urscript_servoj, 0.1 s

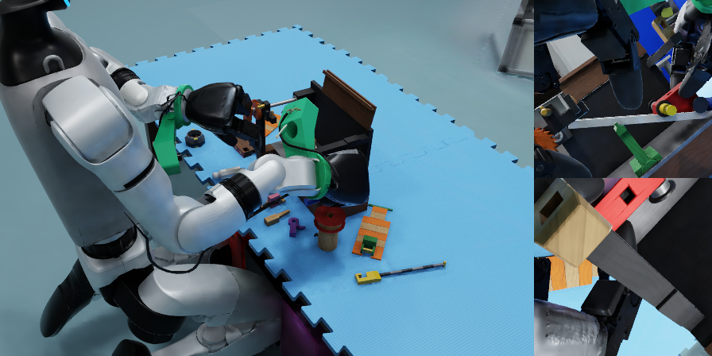R joints -18 -14 8 9 -30 34 5, 376 -117 94, 21 65 -73, 97 -20 9, 20, tips 7 72 125, 4 101 118, -42 46 51. L joints -30 40 -72 -22 77 31 -3, 278 -3 125, 58 -5 -81, -31 91 -28, 51, tips -8 -57 130, -9 -116 125, -46 -48 60. Camera -94 -681 655, 41 67 -62, 85 -53 0
servoj([-0.3148, -0.2494, 0.1433, 0.1622, -0.5241, 0.5993, 0.0918]) # right
rq_move(200) # right
set_thumb([0.007, 0.072, 0.125]) # right
set_index([0.004, 0.101, 0.118]) # right
set_middle([-0.042, 0.046, 0.051]) # right
servoj([-0.5235, 0.6961, -1.2546, -0.3759, 1.3413, 0.5333, -0.0596]) # left
rq_move(119) # left
set_thumb([-0.008, -0.057, 0.130]) # left
set_index([-0.009, -0.116, 0.125]) # left
set_middle([-0.046, -0.048, 0.060]) # left

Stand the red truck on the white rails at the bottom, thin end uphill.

servoj([-0.3094, -0.2483, 0.1402, 0.1508, -0.5296, 0.6005, 0.0826]) # right
rq_move(255) # right
set_index([0.004, 0.102, 0.118]) # right
rq_move(103) # left
